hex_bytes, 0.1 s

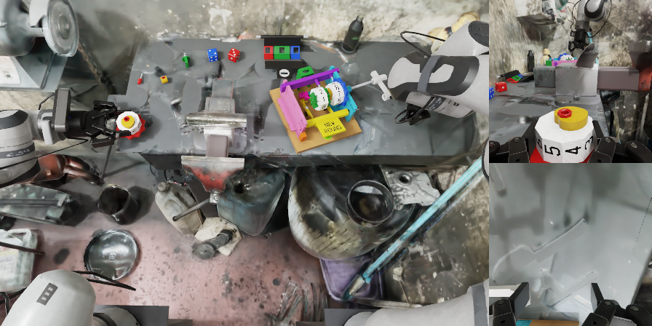R 445 842 528, -3 99 14, 24 14 -96, 72. L -327 861 491, 99 10 9, 9 0 -100, 63. Camera 922, 1 92 39, 100 -1 0

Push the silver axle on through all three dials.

7FA7F37F97F980A7FE2E6800800800800800800BF5
